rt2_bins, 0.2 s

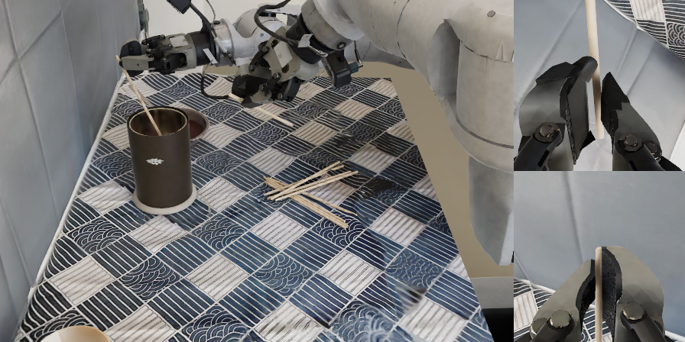R 636 -71 283, 92 40 -4, 40 -92 0, 3. L 429 68 293, 61 -19 -77, -36 80 -49, 2. Camera 408 778 668, 1 -82 -57, -100 -2 1

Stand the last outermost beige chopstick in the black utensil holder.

0 126 127 104 128 129 128 255 133 128 136 135 120 111 255
